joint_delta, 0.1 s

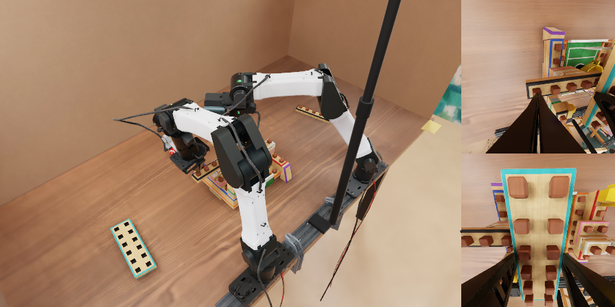R joints 46 127 122 -83 3 47, 309 56 156, 5 -1 -100, -2 -100 1, 63. L joints -3 103 86 -73 12 -1, 331 202 155, 0 -23 -97, -2 -97 23, 2. Camera -251 601 912, 52 -48 -70, -68 -73 0

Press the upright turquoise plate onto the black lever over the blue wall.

R502506495476495502487 L500500500500500500499
